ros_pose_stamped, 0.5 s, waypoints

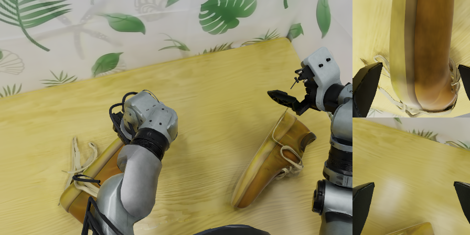R 374 -261 182, 72 35 -60, 41 -91 -4, 82. L 345 98 88, -2 26 -96, -89 -44 -10, 82. Camera 110 43 731, 40 -9 -91, -23 -97 0
right_pose: {position: {x: 0.3736, y: -0.2613, z: 0.1822}, orientation: {x: -0.876, y: -0.178, z: -0.433, w: 0.113}}
right_gripper: {position: 0.0818}
left_pose: {position: {x: 0.3446, y: 0.0975, z: 0.0881}, orientation: {x: -0.846, y: 0.516, z: 0.079, w: 0.106}}
left_gripper: {position: 0.0818}

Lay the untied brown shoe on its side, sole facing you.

right_pose: {position: {x: 0.3736, y: -0.2612, z: 0.1822}, orientation: {x: -0.876, y: -0.178, z: -0.433, w: 0.113}}
left_pose: {position: {x: 0.3396, y: 0.0962, z: 0.0490}, orientation: {x: -0.847, y: 0.516, z: 0.079, w: 0.100}}
